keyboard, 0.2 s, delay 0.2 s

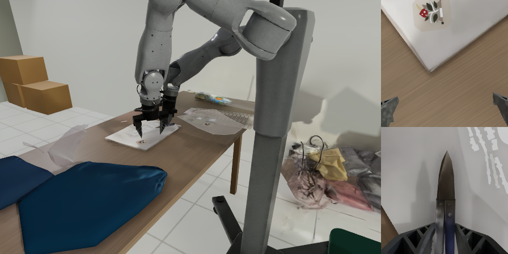R -121 475 1154, -15 98 -9, -53 0 85, 16. L -160 424 904, -8 98 16, 88 -1 47, 81. Camera 510, 0 39 92, 100 -1 0

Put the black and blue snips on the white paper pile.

R> a1 f3 w2 x16 L> d1 s2 e1
